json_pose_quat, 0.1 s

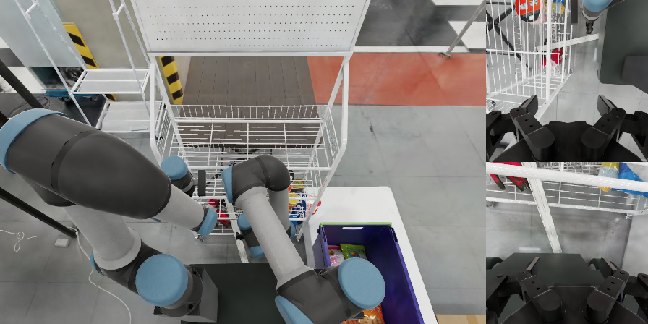R 314 14 410, 4 -10 -99, 8 -99 10, 85. L 342 260 860, 13 1 -99, -99 -6 -13, 85. Camera -112 37 1817, 54 2 -84, 1 -100 -1
{"right": {"position": [0.314, 0.014, 0.410], "rotation": [0.050, 0.998, 0.040, 0.016], "gripper": 0.085}, "left": {"position": [0.342, 0.260, 0.860], "rotation": [0.048, -0.728, 0.682, -0.047], "gripper": 0.085}}

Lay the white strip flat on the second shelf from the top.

{"right": {"position": [0.311, 0.020, 0.385], "rotation": [0.053, 0.997, 0.054, 0.015]}, "left": {"position": [0.341, 0.262, 0.849], "rotation": [0.051, -0.720, 0.691, -0.044]}}
